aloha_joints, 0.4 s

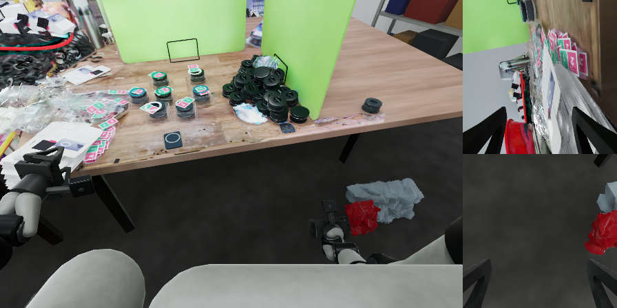R joints 2 -1 25 -41 -25 -13 -7, 490 -292 -314, 75 -11 -65, 0 -98 18, 90. L joints 44 49 51 -120 -39 -18 -10, 447 481 77, 98 5 -21, -21 12 -97, 59. Torso joints 464. Base. Camera 63 59 491, 70 1 -72, 0 -100 0
[0.766, 0.852, 0.891, -2.087, -0.679, -0.313, -0.172, 0.66, 0.028, -0.022, 0.428, -0.724, -0.439, -0.221, -0.119, 1.00, 0.464, 0.000, 0.000, 0.000]

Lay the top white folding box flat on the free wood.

[0.747, 0.849, 0.863, -2.077, -0.692, -0.300, -0.181, 0.67, 0.028, -0.022, 0.428, -0.724, -0.439, -0.221, -0.119, 0.99, 0.464, 0.000, 0.000, 0.000]
